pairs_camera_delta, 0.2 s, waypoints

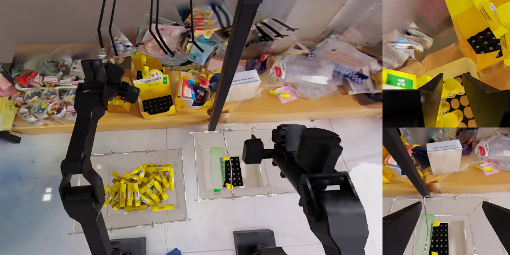R 220 29 515, -5 -44 90, 100 -3 4, 86. L -285 -180 722, -2 -45 89, 90 39 21, 27. Camera 814, 0 -36 -93

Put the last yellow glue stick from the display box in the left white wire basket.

R: position x=+0 y=+0 z=+0 | L: position x=+1 y=+4 z=+0 rotation rx=-1.2 ry=-0.4 rz=+0.7 grip=-1
